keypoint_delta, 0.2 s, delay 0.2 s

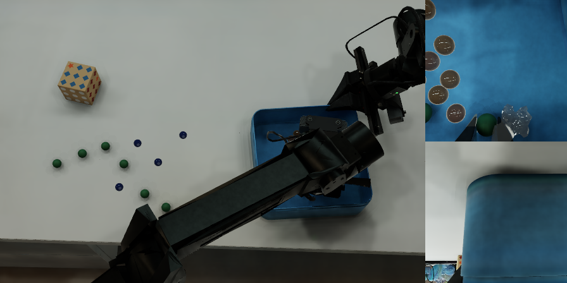R 199 817 429, -66 75 -4, 6 -1 -100, 3. L 164 850 301, 13 95 29, 98 -7 -19, 15. Camera 872, -2 91 40, 100 2 0

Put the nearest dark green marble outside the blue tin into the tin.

R500500500500500496500500505 L500499500515500498486502503
